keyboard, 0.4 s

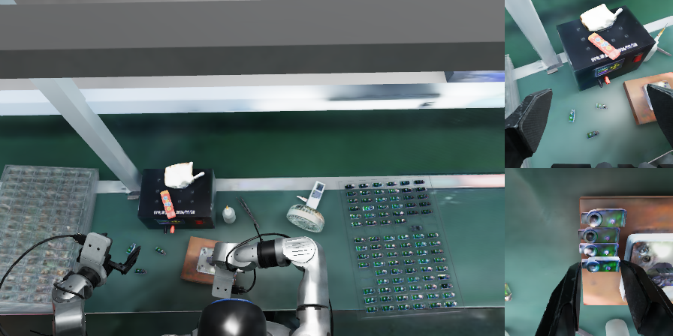R -73 1079 172, 0 100 -1, -98 1 18, 32. L -317 882 195, 29 58 76, 93 1 -37, 82. Camera 1119, -1 92 40, 100 1 0

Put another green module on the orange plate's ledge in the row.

R> d1 z15 L> f1 x4
